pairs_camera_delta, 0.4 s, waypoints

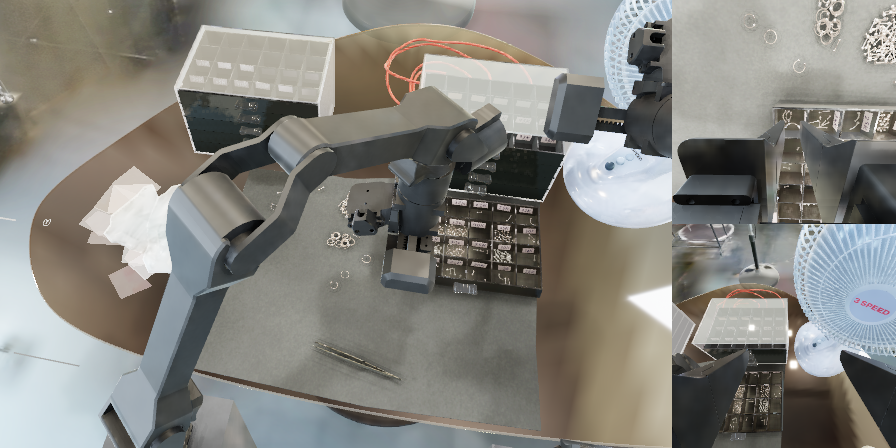R 306 -117 594, 13 -27 95, 99 14 -9, 85. L 97 40 767, -3 58 81, 17 -80 58, 12. Camera 702, 0 -56 -83

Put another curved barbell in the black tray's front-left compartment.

R: position x=+0 y=+0 z=+0 | L: position x=+3 y=+9 z=+15 rotation rx=+0.3 ry=+0.0 rz=-0.2 grip=-4
